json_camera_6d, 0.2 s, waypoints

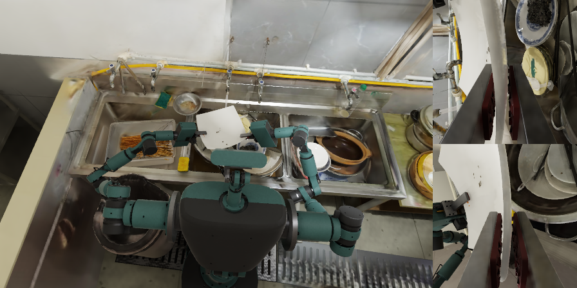R 130 -36 1235, -84 7 54, 47 58 66, 6. L -63 -50 1263, 87 -6 48, -38 53 76, 6. Camera 1464, 2 -46 -89
{"right": {"position": [0.130, -0.036, 1.235], "rotation": [0.263, -0.811, 0.523, 0.474, 0.581, 0.662], "gripper": 0.006}, "left": {"position": [-0.063, -0.050, 1.263], "rotation": [0.302, 0.844, -0.443, -0.381, 0.533, 0.756], "gripper": 0.006}}

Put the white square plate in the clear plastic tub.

{"right": {"position": [0.130, -0.035, 1.236], "rotation": [0.261, -0.811, 0.524, 0.474, 0.580, 0.662], "gripper": 0.024}, "left": {"position": [-0.063, -0.050, 1.263], "rotation": [0.303, 0.843, -0.444, -0.380, 0.534, 0.755], "gripper": 0.000}}
